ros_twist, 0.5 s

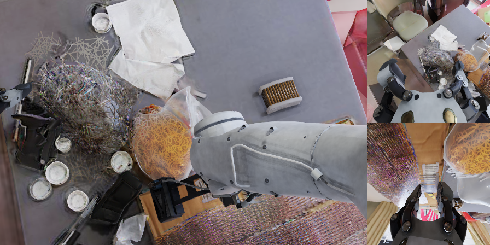R 352 -35 66, -1 -1 -100, 92 40 -2, 39. L 461 339 247, 80 -23 -56, -28 -96 -1, 120. Camera 186 12 1052, 26 3 -96, 11 -99 0

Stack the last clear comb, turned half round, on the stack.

right_twist: {linear: {x: -0.002, y: 0.002, z: -0.001}, angular: {x: 0.01, y: 0.01, z: 0.00}}
right_gripper: {position: 0.025}
left_twist: {linear: {x: 0.000, y: 0.000, z: 0.000}, angular: {x: 0.00, y: 0.00, z: 0.00}}
left_gripper: {position: 0.120}
